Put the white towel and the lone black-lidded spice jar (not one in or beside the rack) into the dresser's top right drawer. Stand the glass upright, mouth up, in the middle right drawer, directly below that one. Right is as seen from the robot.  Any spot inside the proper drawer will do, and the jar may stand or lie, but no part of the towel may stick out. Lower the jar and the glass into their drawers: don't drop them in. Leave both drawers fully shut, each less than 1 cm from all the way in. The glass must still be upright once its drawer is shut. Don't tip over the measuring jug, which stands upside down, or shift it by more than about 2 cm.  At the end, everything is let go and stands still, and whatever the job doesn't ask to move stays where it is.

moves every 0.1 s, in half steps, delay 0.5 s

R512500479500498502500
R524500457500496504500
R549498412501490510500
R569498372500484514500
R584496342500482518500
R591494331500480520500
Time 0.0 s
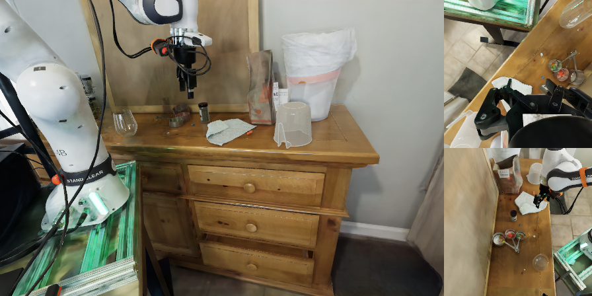C527 R463549448485599508457487590087e390437370

R593496335502478520500
R595500339502476518500
R598524349509474513500
R601544354517474508500
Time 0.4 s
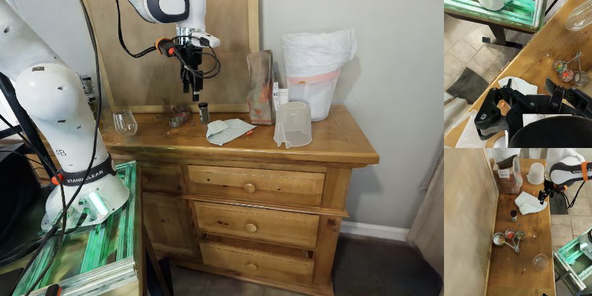C527 R468549440483598508455485588087e391437369

R597580373530474501500
R599610389541474492500
R588634424550478483500
R577648450556480476500
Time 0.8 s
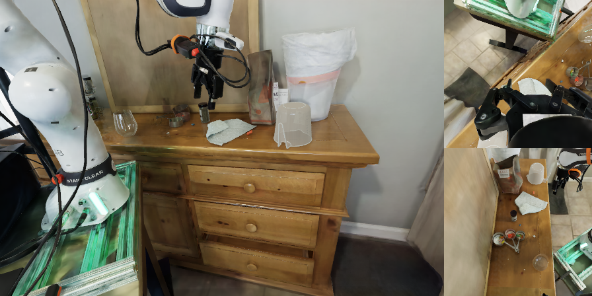C527 R483550412474596508448479583087e398437369

R563652473555484472500
R553652484553486470500
R547654491553488470500
R550654493555488468500
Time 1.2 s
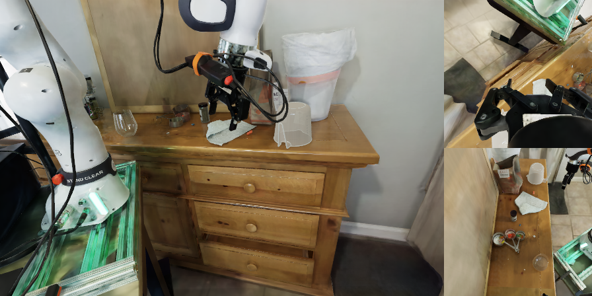C527 R494558395473595518440469574087e408437370

R556654494557488466500
R558656498559488466500
R557642502555488470500
R557626504551490472500
